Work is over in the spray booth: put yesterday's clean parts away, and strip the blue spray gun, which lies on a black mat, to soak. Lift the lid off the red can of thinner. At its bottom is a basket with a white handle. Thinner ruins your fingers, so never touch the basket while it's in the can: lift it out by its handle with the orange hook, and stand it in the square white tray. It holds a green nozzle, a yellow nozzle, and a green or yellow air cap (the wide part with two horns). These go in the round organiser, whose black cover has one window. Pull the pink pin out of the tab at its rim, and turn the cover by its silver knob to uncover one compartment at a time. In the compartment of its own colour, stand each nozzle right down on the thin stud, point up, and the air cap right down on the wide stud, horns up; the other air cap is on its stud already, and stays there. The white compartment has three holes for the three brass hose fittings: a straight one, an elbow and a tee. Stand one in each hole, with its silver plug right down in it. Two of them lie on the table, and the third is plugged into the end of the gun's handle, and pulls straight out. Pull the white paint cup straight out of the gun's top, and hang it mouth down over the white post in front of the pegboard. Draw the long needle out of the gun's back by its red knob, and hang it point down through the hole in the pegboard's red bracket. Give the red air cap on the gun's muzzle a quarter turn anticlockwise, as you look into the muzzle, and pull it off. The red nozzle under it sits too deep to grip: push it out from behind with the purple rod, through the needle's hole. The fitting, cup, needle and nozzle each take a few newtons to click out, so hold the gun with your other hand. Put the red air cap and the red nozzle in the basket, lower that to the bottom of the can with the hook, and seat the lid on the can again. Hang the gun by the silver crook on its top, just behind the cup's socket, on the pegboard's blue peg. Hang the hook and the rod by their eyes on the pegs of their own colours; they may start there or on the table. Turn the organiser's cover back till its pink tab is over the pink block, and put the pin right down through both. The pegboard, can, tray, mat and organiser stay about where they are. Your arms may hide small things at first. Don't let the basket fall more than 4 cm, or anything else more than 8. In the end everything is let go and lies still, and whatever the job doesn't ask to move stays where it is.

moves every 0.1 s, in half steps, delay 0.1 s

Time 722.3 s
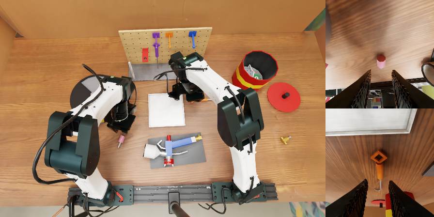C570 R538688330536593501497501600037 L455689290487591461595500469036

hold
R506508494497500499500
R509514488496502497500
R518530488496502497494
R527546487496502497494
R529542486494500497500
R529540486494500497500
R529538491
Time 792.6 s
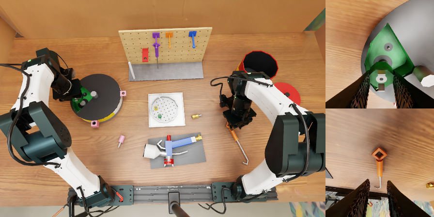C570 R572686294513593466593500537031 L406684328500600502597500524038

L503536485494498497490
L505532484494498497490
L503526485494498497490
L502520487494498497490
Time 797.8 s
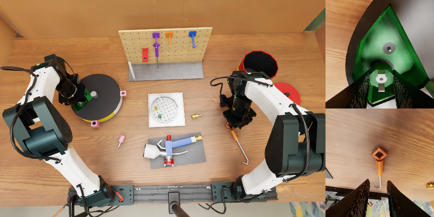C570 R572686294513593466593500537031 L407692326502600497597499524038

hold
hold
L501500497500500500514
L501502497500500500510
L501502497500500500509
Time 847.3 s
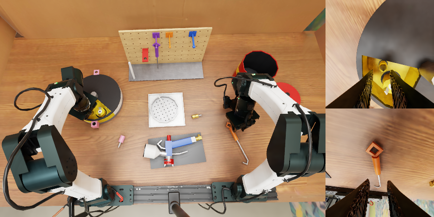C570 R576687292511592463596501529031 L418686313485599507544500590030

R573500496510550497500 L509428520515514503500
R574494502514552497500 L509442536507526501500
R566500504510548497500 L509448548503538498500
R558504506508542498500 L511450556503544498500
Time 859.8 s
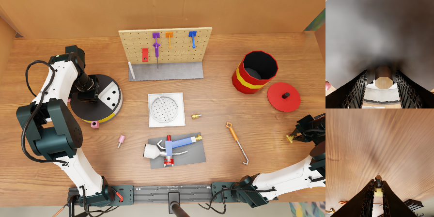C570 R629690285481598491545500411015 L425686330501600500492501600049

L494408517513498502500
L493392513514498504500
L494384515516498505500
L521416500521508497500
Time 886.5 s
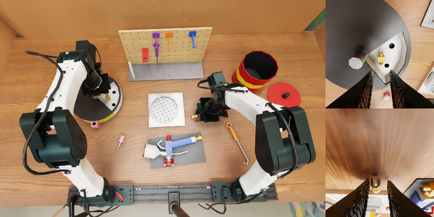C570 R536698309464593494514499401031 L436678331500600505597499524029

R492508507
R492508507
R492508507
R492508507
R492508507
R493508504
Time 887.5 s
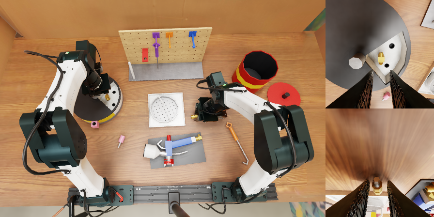C570 R535698310464593494514499401031 L436678331500600505597499524029

hold
hold
R500500500500500500468
R500500500500500500468
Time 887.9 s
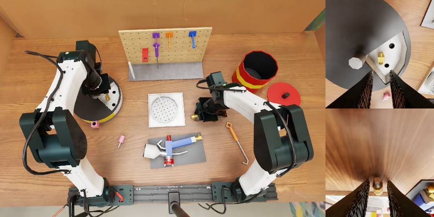C570 R535699310464593494514499401023 L436678331500600505597499524029

R500500500500500500485
R500500500500500500485
R500500500500500500485
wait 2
L501502502
L502500503501500497500
R496482514507500501490 L530492492502500487500
R494466526513500502490 L557486479503498477500
R494466526513500502490 L556486478504498479500
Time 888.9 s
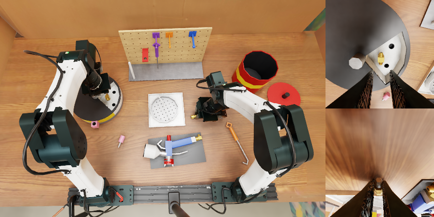C570 R535698311464593495514500401015 L437677331501600506597498524029

R497460515510500501490 L572484464502498471500
R500454504507500501490 L579490458502496467500
R501448502505500502490 L585492455500496463500
R500440504508500502490 L591488454501496461500
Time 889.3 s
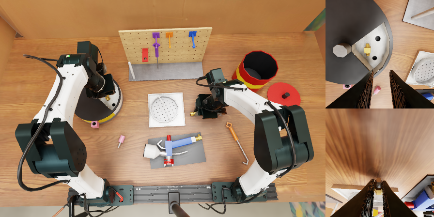C570 R534695313463593497514502401015 L445672327512599510596486525029

R500436504508500502490 L593486453502496458500
R501438502507500501490 L590488452500496459500
R489440497501496511490 L592486451500496459505
R476444490496492521490 L596486451501494456505
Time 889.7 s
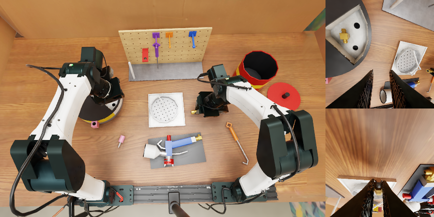C570 R534689313463593497514502401015 L457668322527595515592470526030

R468448488492490527490 L591486449499494457500
R462444485492488534490 L592486446497494458500
R456442483491486537490 L592486446494496457500
R456446483491484537490 L589488446494496460500
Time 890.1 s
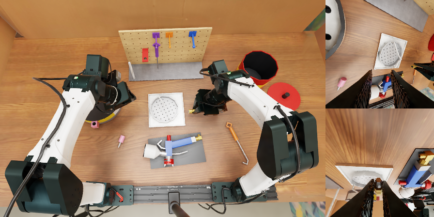C570 R530682311454588490517498401015 L470663316543588521584453526033

R454446482490484540490 L587488447493496458500
R452446479488482541490 L588488444493496458500
R452446479490484540490 L582490442491496459500
R454444482492484539490 L580490442490496462500
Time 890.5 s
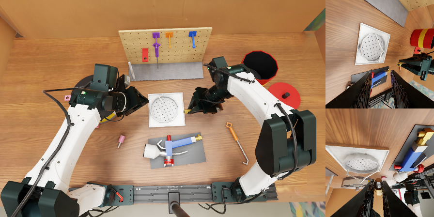C570 R524675309442579481524494403015 L483659311558577526574437524033

R456446483493484536490 L570494445488496466500
R460452486494486533490 L561500450487498468500
R465460487494488531490 L548506455485498474500
R473466488496492525490 L539512460484500479500
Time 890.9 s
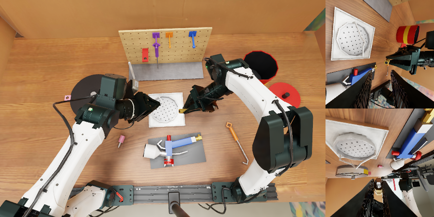C570 R518668307433569473531493405015 L493654306569566530562425523033

R476470486495492524490 L532514464486500483505
R478474485496492521490 L527516466488500486505
R481478486495494519490 L524518468489502488500
R483480486494494517490 L522518469489502488500
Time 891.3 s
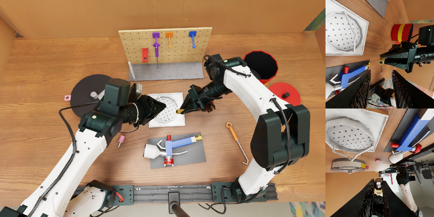C570 R516665305428563469534493406015 L498652304573561531556421525037

R483480486494494517490 L521518472490502490500
R484482488495494516490 L522518469488502491500
R484482488495496516490 L519518473491502491500
R489484492496498514490 L512522477490502494500
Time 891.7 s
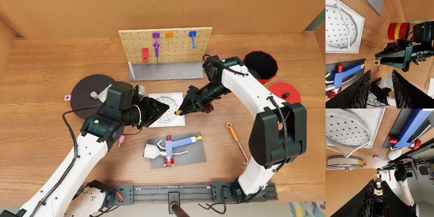C570 R514664304426558466537492407015 L501651302576558531552418526037

R490486494497498511490 L506526478489504497500
R493486495499498510490 L504528482490504499500
R493488495500498509490 L504528482493504499500
R495488496499500507490 L504528482493504499500
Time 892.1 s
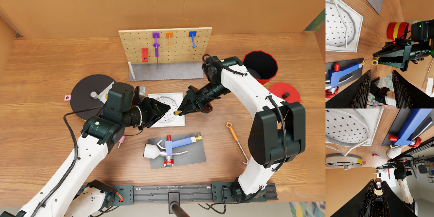C570 R513664303426557465538492408015 L501651302576557532550418527037

R495488496499500507490 L504526482493506499500
R497490495498500505490 L504518486493504499500
R498492497 L504510491
R499494498 L503508494
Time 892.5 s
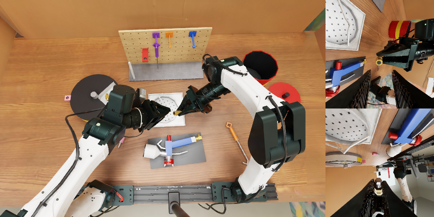C570 R513663303424555464538492408015 L501653300576557529550418528037

L503506496
hold
hold
hold
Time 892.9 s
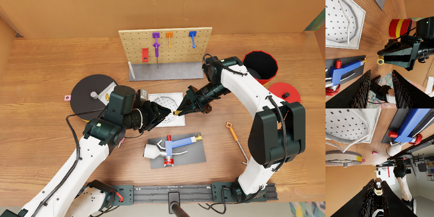C570 R512662303424554464538492408015 L502654299577557528550418529037

hold
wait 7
L497512504498500501500
L497522506495498503500
L512532509495500503500
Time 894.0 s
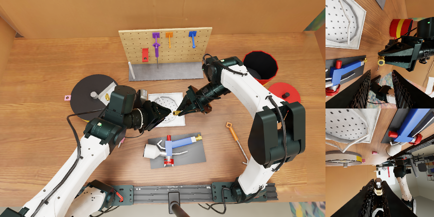C570 R512662303424554464538492408015 L502655300577558528551419530037

L526532513
L521524509
L517524509
L515522515
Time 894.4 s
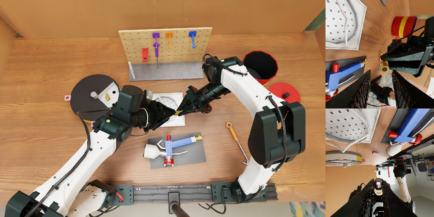C570 R512662303424554464538492408015 L506659301578558525551419530037

L512520514
L509522511497496504494
L509518511500496504494
L508516509
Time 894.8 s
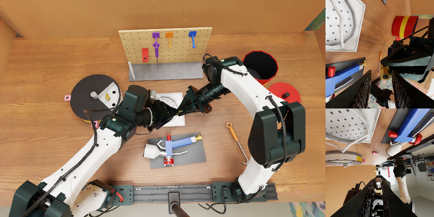C570 R512662303424554464538492408015 L509662302578558524551419530034

L505500509504496503500
L502486508506496499500
L499486507506496499500
L498488505505496502500
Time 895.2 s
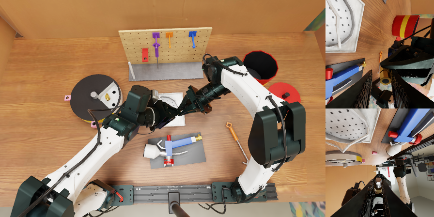C570 R513662303424554464538492408015 L511662302578558524551419530032

L497490506505496502500
L497490506505496502500
L497488506505496502500
L497488506505496502500
L496488505504496500500
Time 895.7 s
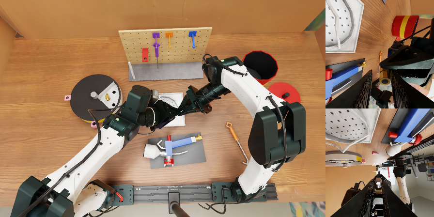C570 R513662303424554464538492408015 L511662303578558525551419530032

L497488504
L499490503
L499496503
hold
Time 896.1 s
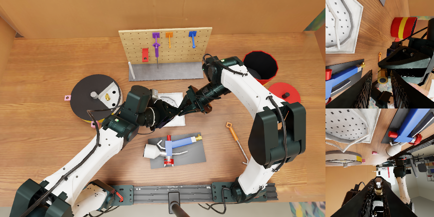C570 R513662303424554464538493408015 L511661303577558527550419529032

hold
L500498500502500499468
L500498500502500499468
L497502499500500500486
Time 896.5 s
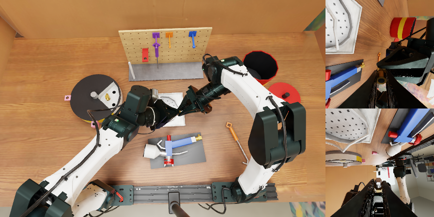C570 R513662303424554464538493408015 L511661303578557527550418528015

L499502498498500501486
L499502498498500501486
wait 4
R500502500498500501530
R500502500498500501530
R500502500500500500521
hold
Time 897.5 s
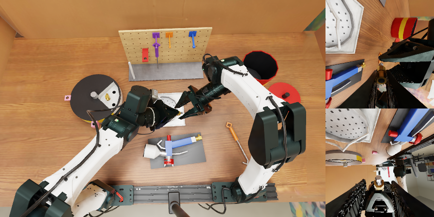C570 R512662303424554464538493408043 L510661303577558527551419529015

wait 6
L500474509507500496490
L500450516514500492490
L481436506512500493490
L464430497510500494490
L449430494511502496490
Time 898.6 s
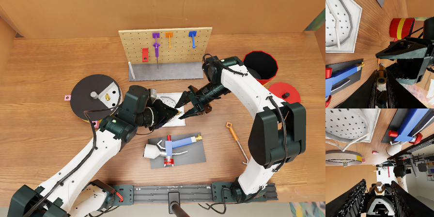C570 R512662303424554464538493408043 L508658302577557529550418529015

L446432494511504499490
L442452514507506508490
L440468536505506518490
L445482549506506522490
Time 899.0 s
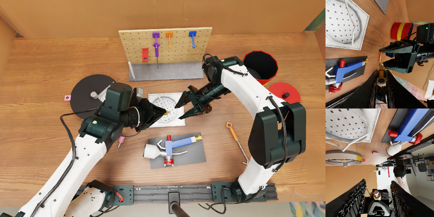C570 R512662303424554464538493408043 L497652301573561529553421532015

L443504555503508526490
L438518558500506530490
L447516553501506527490
L443516555502504529490
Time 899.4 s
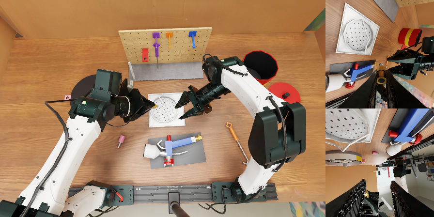C570 R513662303424554464538493408043 L488652308565572525563431535015

L436516557503504530490
L432516559503502530490
R502508492496500500500 L428520556501502531490
R505516484492500498500 L427524554498502533490
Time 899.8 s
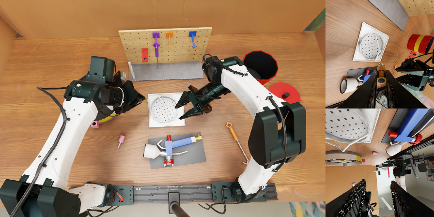C570 R513662303424554464538493408043 L479655314554581523572441537015

R511524475498488501500 L423528559497502536490
R518530471506478503500 L420532561497502536490
R515524478509480504500 L440524545499502526490
R513532474512472505500 L440526540499502526490
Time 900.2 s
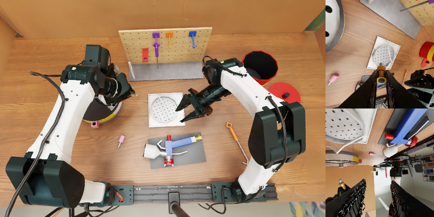C570 R514664300426554461543495410043 L468658322540589521580454538015

R515538469515464506500 L436526541495502528490
R516540471517460506500 L424536552494500533490
R514538476520460507500 L416544554493500536490
R512532477518464508500 L416544551493500536490
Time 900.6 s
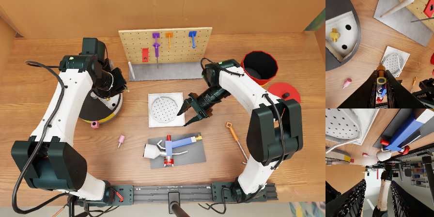C570 R516667297430556455557504418043 L460662328529594519586466539015

R509528479518464508500 L415546550493500536490
R508528477517464506500 L415546550493500536490
R506528478515464506500 L414550546490500535490
R509532472516458507500 L427562538487500530490
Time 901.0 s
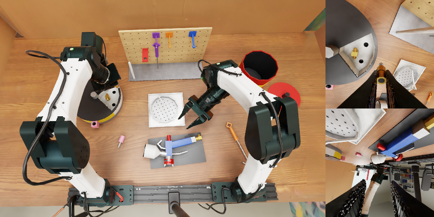C570 R518669295436558450569515429043 L449668336513598516590481540015

R511536466517454506500 L442572535488500523490
R510536469521452509500 L464586513481500515490
R510536469521450509500 L479592500480502509490
R510532474515462506500 L485570497483502507490
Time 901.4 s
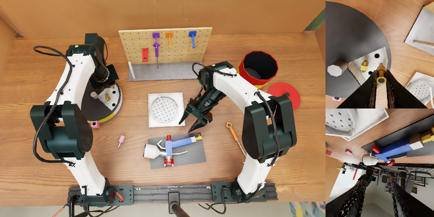C570 R519672292444562445581526447043 L443679339503600509591493541016

R510530474515462506500 L486544496489502504490
R510528474517458506500 L488528495493500504490
R509528475523452508500 L489522497495500503490
R509526475525450509500 L491522496495500503490
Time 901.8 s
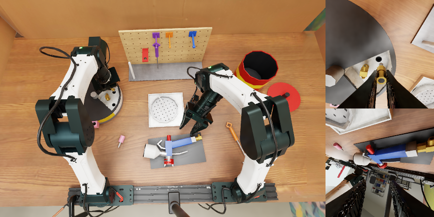C570 R520675289453566442588533466043 L442683339502600506591496541016

R511524475525450509500 L491522496495500503490
R511518478528448509500 L490522494494500501490
R510512481531448510500 L492522493492500502490
R508508482532448512500 L493518495494500501490
